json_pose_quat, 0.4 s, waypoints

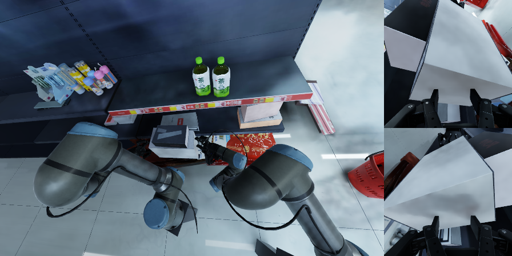R 434 307 683, 19 95 -25, 37 17 92, 61. L 319 596 684, 80 -52 -31, -44 -14 -89, 60. Camera 121 39 1493, 42 35 -84, 38 -90 -19
{"right": {"position": [0.434, 0.307, 0.683], "rotation": [0.040, -0.208, -0.762, -0.612], "gripper": 0.061}, "left": {"position": [0.319, 0.596, 0.684], "rotation": [0.181, -0.510, 0.629, -0.558], "gripper": 0.060}}

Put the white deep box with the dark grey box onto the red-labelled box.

{"right": {"position": [0.439, 0.316, 0.702], "rotation": [0.045, -0.198, -0.761, -0.616], "gripper": 0.060}, "left": {"position": [0.325, 0.593, 0.699], "rotation": [0.178, -0.515, 0.624, -0.560]}}
